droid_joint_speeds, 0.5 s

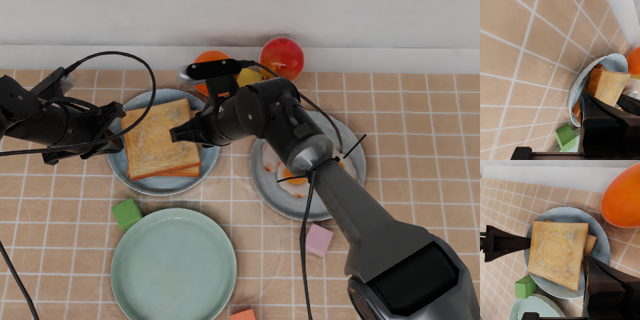R joints 31 143 -123 20 53 3, 459 65 35, 19 44 -88, 41 -85 -33, 0. L joints 0 121 -81 -34 49 -6, 434 202 35, 18 -41 -89, 40 -80 45, 0. Camera 157 -13 757, 34 2 -94, 5 -100 -1

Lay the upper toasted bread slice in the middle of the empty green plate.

[0.09, 0.03, -0.06, 0.00, 0.00, 0.05, 1.00, -0.06, 0.02, -0.04, -0.02, 0.02, -0.04, 1.00]
